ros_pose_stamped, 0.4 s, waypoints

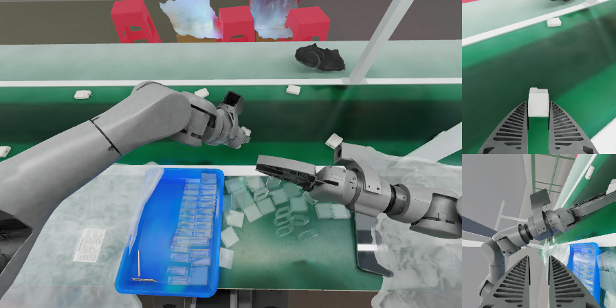R 525 -119 202, 29 96 2, 17 -3 -98, 36. L 724 -74 40, 49 -29 -82, -50 -87 1, 41. Camera 317 -57 585, 52 2 -85, 2 -100 -2
right_pose: {position: {x: 0.5250, y: -0.1186, z: 0.2022}, orientation: {x: -0.700, y: 0.041, z: -0.163, w: 0.694}}
right_gripper: {position: 0.0360}
left_pose: {position: {x: 0.7236, y: -0.0745, z: 0.0403}, orientation: {x: 0.922, y: -0.246, z: 0.288, w: 0.081}}
left_gripper: {position: 0.0411}

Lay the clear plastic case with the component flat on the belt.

right_pose: {position: {x: 0.5239, y: -0.1181, z: 0.2002}, orientation: {x: -0.700, y: 0.041, z: -0.163, w: 0.694}}
right_gripper: {position: 0.0373}
left_pose: {position: {x: 0.7249, y: -0.0732, z: 0.0289}, orientation: {x: 0.922, y: -0.248, z: 0.288, w: 0.077}}
left_gripper: {position: 0.0361}
